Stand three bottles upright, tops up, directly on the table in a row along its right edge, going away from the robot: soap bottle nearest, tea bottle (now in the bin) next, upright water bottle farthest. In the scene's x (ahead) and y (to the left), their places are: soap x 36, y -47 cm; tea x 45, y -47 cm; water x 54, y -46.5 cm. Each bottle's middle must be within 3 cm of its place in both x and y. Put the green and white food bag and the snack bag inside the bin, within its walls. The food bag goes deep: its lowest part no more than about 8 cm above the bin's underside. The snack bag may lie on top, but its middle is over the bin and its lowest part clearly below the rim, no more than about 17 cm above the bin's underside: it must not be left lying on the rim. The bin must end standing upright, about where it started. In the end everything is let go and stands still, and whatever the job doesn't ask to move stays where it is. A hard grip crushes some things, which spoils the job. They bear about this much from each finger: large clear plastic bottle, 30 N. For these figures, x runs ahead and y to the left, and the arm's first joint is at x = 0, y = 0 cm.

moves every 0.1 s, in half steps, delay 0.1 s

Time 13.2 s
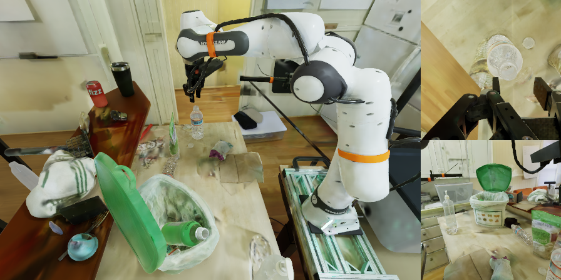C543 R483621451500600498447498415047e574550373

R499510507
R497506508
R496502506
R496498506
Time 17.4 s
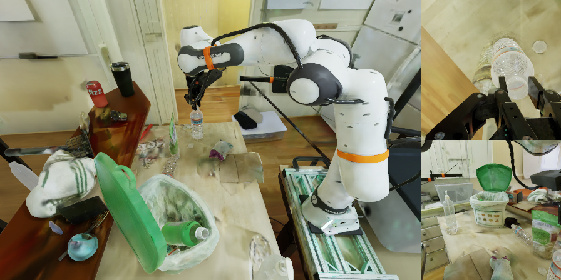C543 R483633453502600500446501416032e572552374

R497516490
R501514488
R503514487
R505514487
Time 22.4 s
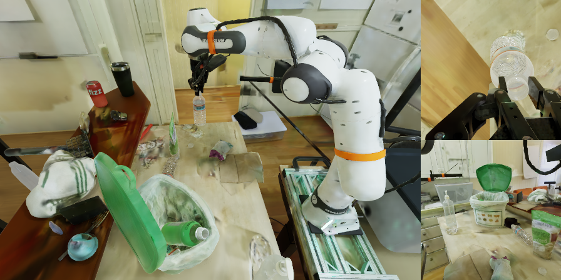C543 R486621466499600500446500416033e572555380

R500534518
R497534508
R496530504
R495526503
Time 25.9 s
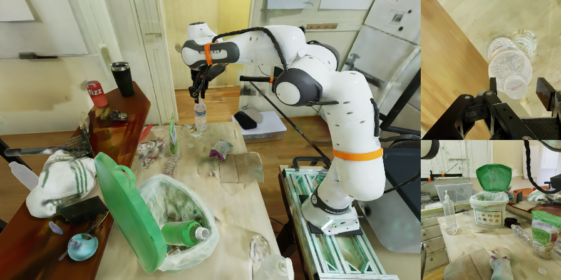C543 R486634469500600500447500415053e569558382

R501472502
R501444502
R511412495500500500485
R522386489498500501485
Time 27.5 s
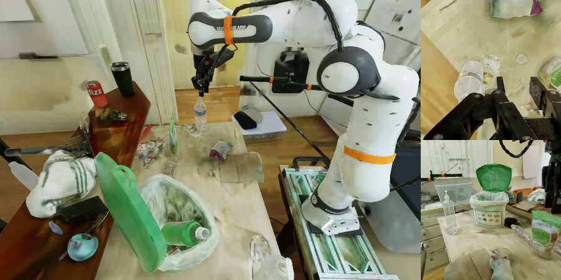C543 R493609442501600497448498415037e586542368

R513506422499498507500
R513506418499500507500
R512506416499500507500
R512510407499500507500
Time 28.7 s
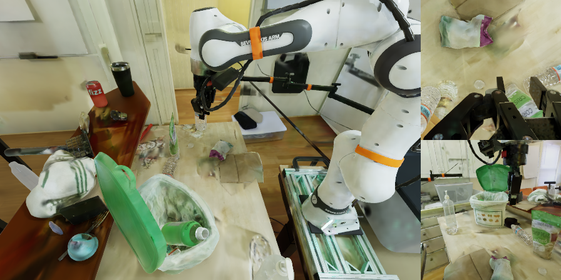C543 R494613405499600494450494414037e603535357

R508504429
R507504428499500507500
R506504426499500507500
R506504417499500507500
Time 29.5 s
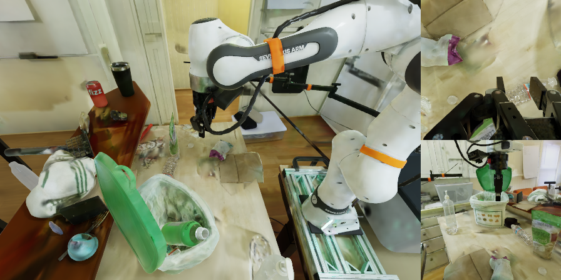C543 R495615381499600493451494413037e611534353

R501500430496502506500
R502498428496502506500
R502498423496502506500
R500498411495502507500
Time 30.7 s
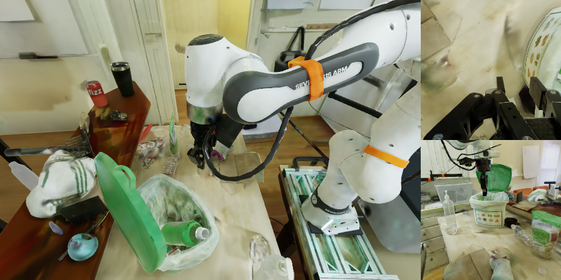C543 R495615346498600495452494412037e617534349

R498492423491502504500
R497490421491502504500
R495488418491504504500
R492486408491504504500
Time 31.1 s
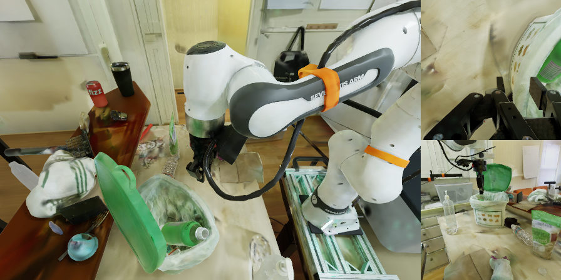C543 R496615335497600495452494412037e617534348

R492486421491502504500
R489486419491502504500
R487484415491502504500
R484484405490504503500
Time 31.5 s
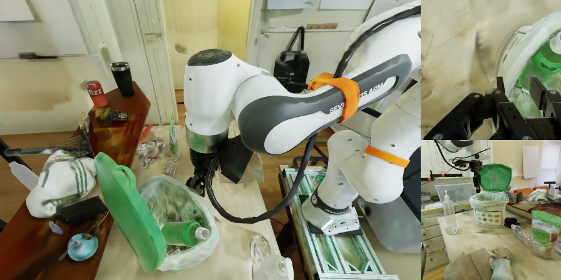C543 R496614323496600495452494412037e617534346

R483484419490504503500
R481492425489502501500
R478498433489502501500
R478500437491502500500
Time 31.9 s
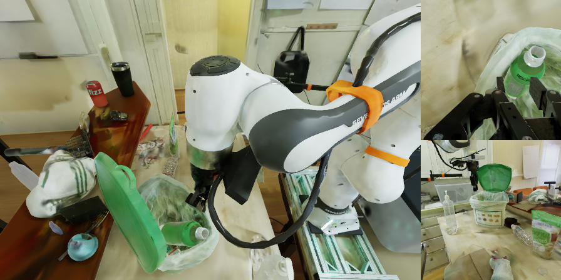C543 R497613312495600495452493412037e617534345

R478500442491502500500
R479498448491502500500
R480504463491502500500
R479508475491504500500
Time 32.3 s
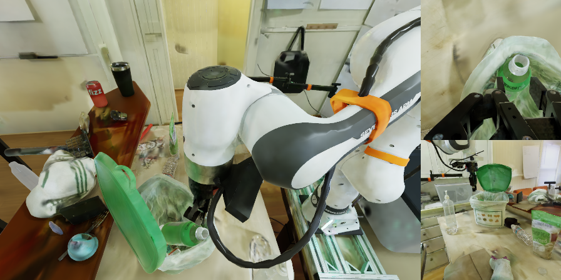C543 R497614305495600495452493412037e614534344

R480512481491504500500
R481514485491502500500
R484516486491502500500
R486514485492502502500
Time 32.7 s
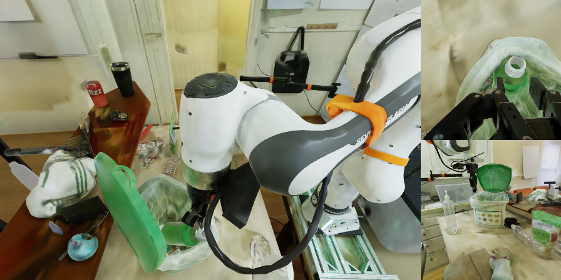C543 R496616304496600494452493413037e613534344

R488510486492502502500
R491506487492502502500
R492502488492502502500
R493500490492502502500
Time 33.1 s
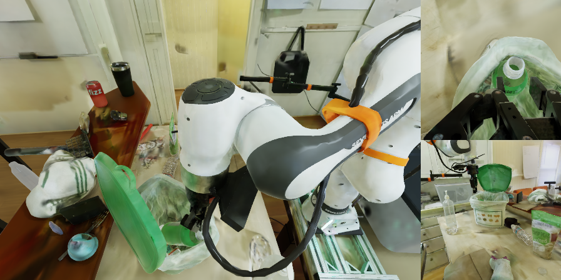C543 R495618303495600494452493413037e612534344

R494500492494502501500
R496500496
hold
hold
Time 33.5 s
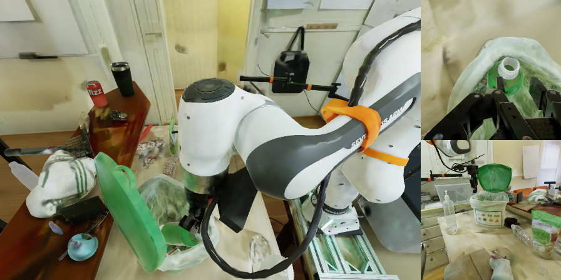C543 R494618302495599492451490413037e612534344

hold
hold
hold
hold
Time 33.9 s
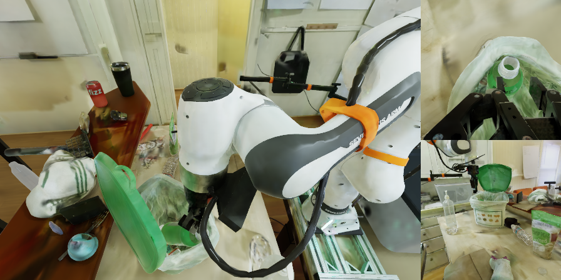C543 R494618302495599491451490414037e611534344

hold
R496526497
R493552495
R495568494
R497576495
R503562496
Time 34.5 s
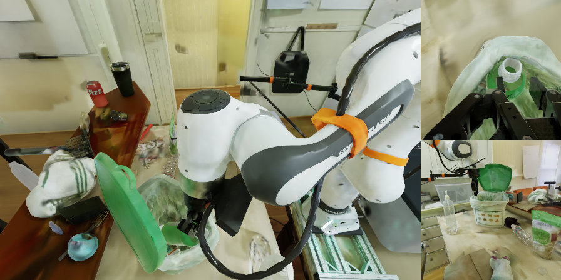C543 R493624302495599491451489414037e610534344

R503548496
R504526498
R505512497
R505502497
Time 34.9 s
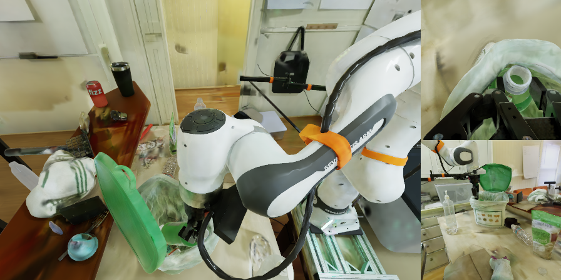C543 R493632302495599491450490414037e607534343

R504500496
R504498496
R505498497
R504500498500498500463
R503500501500498500463
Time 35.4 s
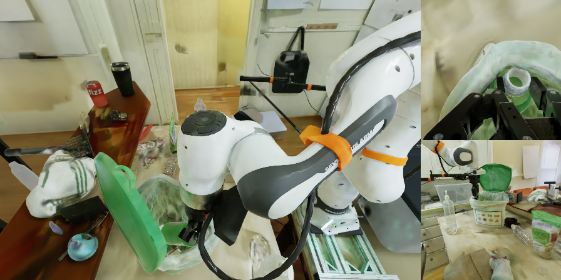C543 R493632301495599491451489414036e607534343

R504498503500498500466
R504498503500500500468
R502498504500500500468
R501498502500500500468
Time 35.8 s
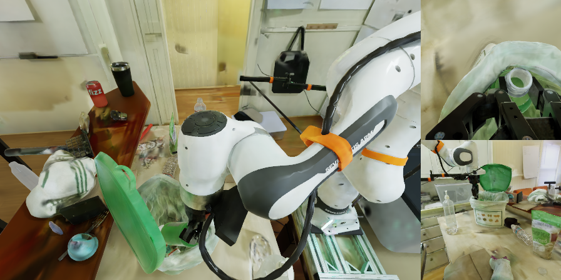C543 R493632301495599491451490413032e607534343

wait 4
R501482502
R501464502
R501434502
R503408501
R503386501
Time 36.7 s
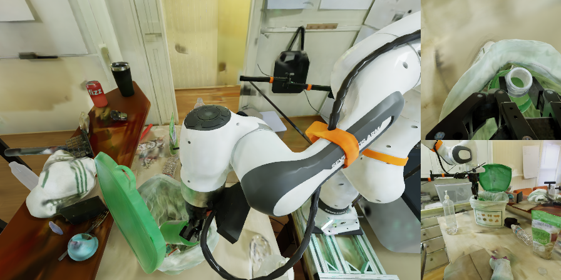C543 R493628301494599491452489413032e609534344

R501376502
R499374503
R497378504
R496380502499502494490
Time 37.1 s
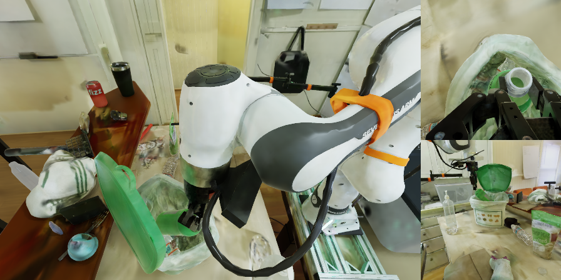C543 R494610301492599491453488413032e613534344

R494382501501502493490
R494392501501504493490
R492402502501504493490
R491424504501504493490
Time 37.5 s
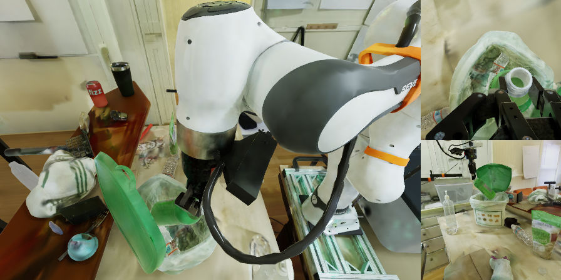C543 R495593301492599490453488412032e614534344

R488442504501506493490
R487466504501506493490
R486484503501506493490
R486496503503506492490
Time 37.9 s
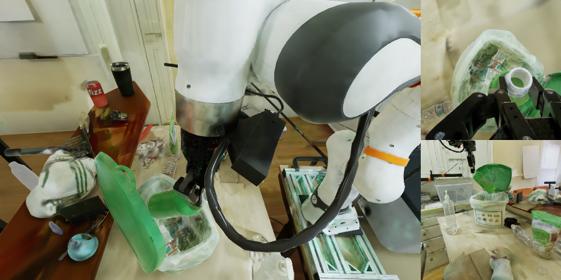C543 R495584301492599490454487412032e614534344

R487502504503506492490
R487502504503506492490
R487500504501506493490
R487498504502506495490
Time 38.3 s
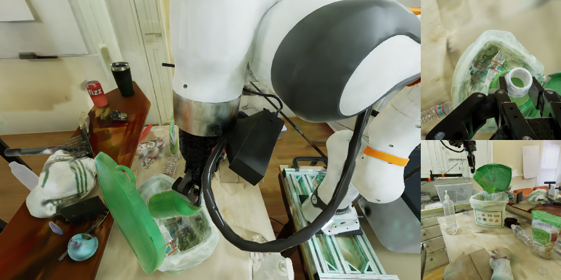C543 R495585301493599490453488412032e613534344

R489496505
R493496504
R497496504
hold
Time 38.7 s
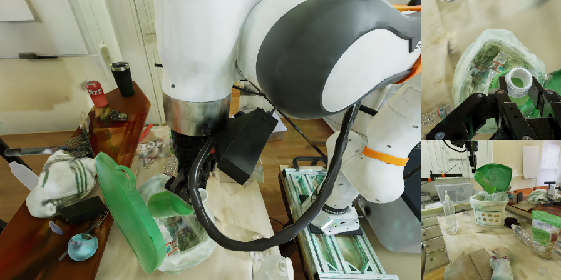C543 R493584301496599490451489414032e610534344

R504500503
R504500500
R504502500
R504502500
R506502499
R506502499
R506502499
R504502500
R504502500
R504502500
R504502500
hold
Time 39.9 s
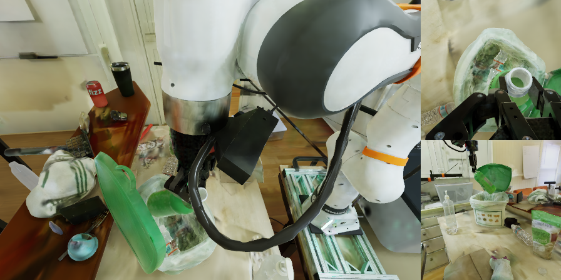C543 R493584301495599491451490413032e610534344

hold
hold
hold
hold
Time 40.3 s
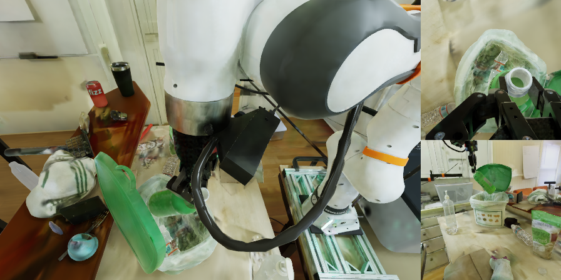C543 R494584302495599491451490413032e610534344

R496500500
R498492528499492498490
R502482557497484495490
R506474584496474491490
R507474572496478491490
R508470574495474489490
R509470572492472488490
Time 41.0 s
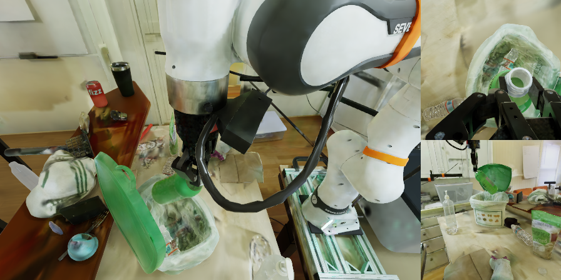C543 R494583312499600492457492410032e611534345

R509470578491468487490
R505474560492474488490
R503478561491472487490
R502480564491470487490
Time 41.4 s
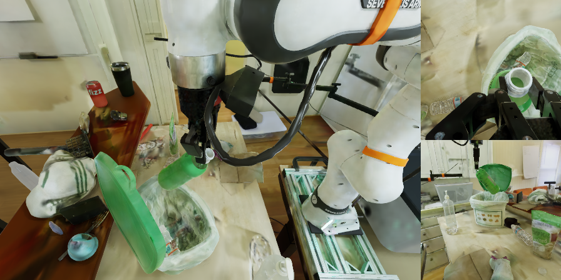C543 R497580325504600492467494406032e610534347

R500482576490468485490
R494486561492474488490
R493488566492472488490
R494490570494470487490
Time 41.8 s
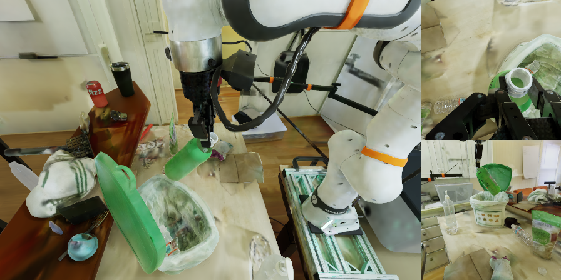C543 R499578336510599491478494403032e608534348

R498490581495466485490
R493490568496474488490
R492494573496474488490
R494496579498470487490
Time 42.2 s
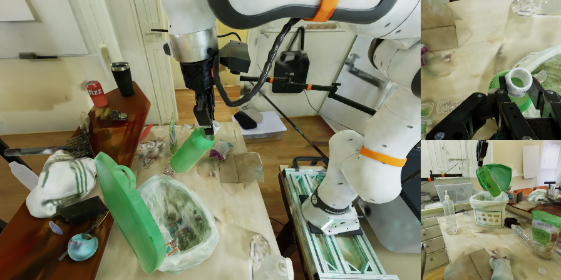C543 R501578346516598491489493401032e605534350

R498498590499466485490
R495496572498474487490
R494498574498474487490
R494500579499470489490
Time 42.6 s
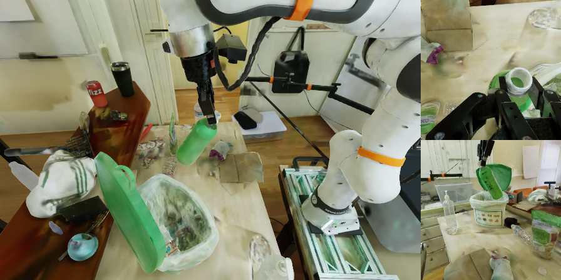C543 R502579358522597494500494400032e601535351

R496502591500468487490
R496500573499474489490
R495504576499474489490
R497506580499472489490
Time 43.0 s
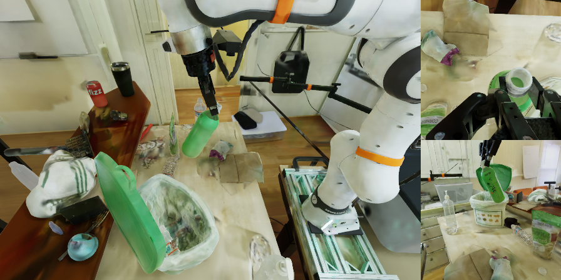C543 R503580369527596498512495401032e598536352

R500508589500468487490
R498506572499474489490
R497508575498474487490
R497508580500472487490
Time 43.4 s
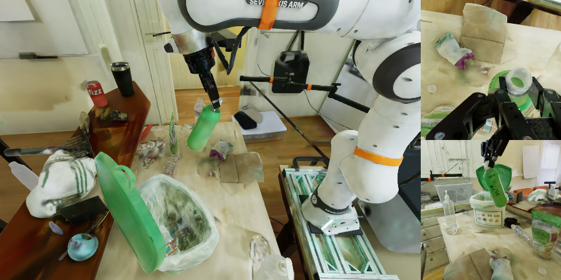C543 R505582381531595503523496403032e595537354

R498510590502468486490
R495508572499474489490
R496512573499474489490
R495514580500472491490
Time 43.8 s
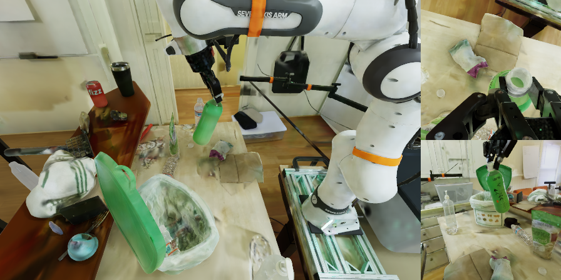C543 R506584392536593509534496406032e593537355

R494516592502470490490
R490516574501476493490
R489520577502474495490
R488524584504470494490
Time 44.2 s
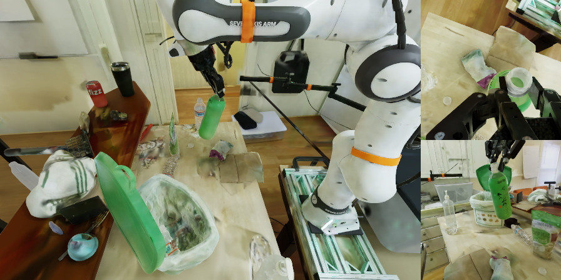C543 R508585403539591514544495410032e591538357

R491530594505466493490
R492528575504474494490
R495532576503474492490
R495534580503470492490
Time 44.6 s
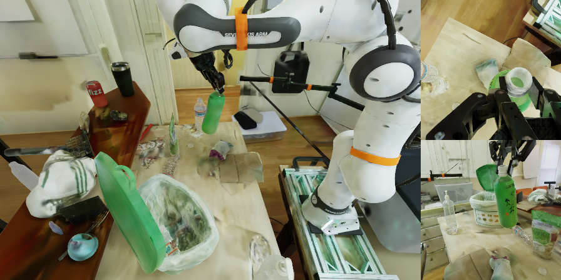C543 R509588415541589522554497416032e590539358

R496538591505466493490
R494532574502472495490
R496536573504472494490
R496538578504470494490
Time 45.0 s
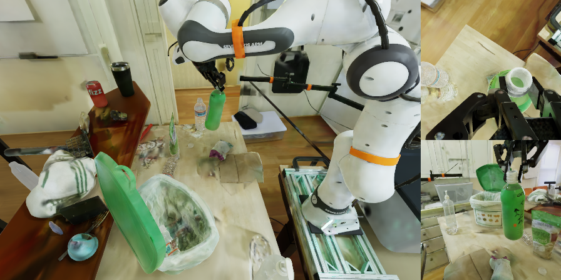C543 R510592426541586530563497423032e590539359

R497542589505466493490
R497536571504474494490
R499542570504472496490
R496546573506470495490
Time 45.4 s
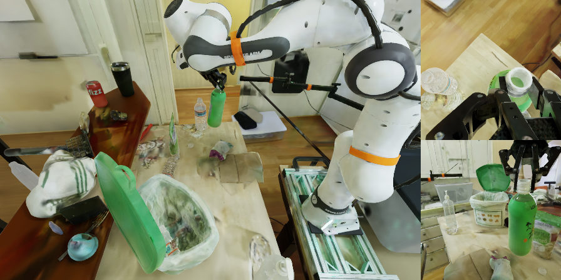C543 R510597437539584537572497431032e591539360

R496552582506466495490
R498542563504472496490
R500548563504472496490
R496552564506470495490
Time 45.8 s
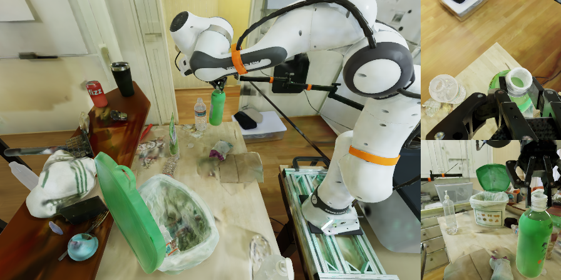C543 R510603448537581545580498440032e591539361

R495562572509466496490
R499550556504474496490
R499554556504474496490
R497556562507472496490
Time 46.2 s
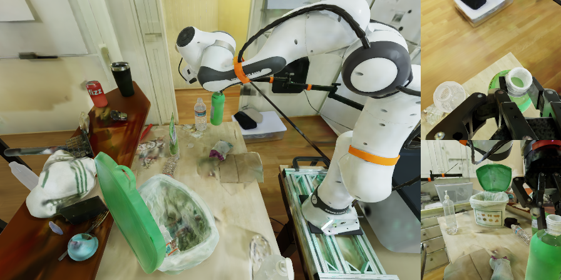C543 R510611456532578553587498450032e592539362

R492564571509468496490
R494552556505474497490
R495554549504478496490
R493550544503480496490
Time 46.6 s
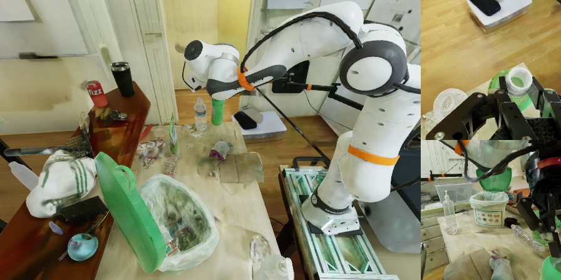C543 R510619464527575560592499461032e592539363

R492542538504482498490
R493544530502486499490
R494540523502490499490
R494538519500494500490
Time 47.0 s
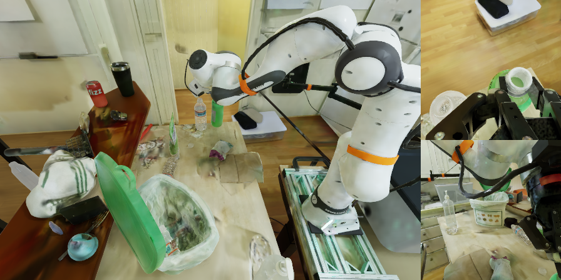C543 R510626468523574563594499467032e591540365

R492530515
R492526515
R492524515
R493522517
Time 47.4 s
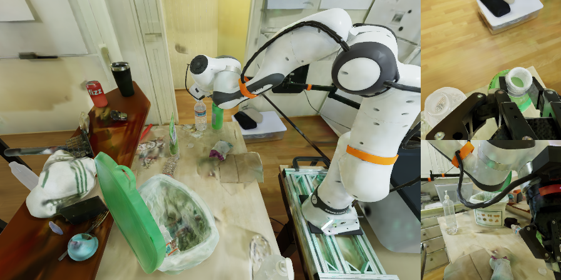C543 R510630468523574563595498469032e590540365

R495522516
R495524516
R494520514
R494514514
